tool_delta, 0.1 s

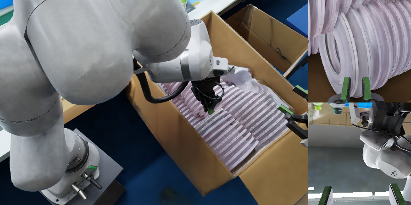R 383 607 294, -73 0 69, -68 14 -72, 71. L 202 803 342, 30 87 -39, 53 -49 -69, 19. Camera 863, 0 91 42, 100 0 0

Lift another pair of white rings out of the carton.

R500500500500500500501 L501501506500500500501
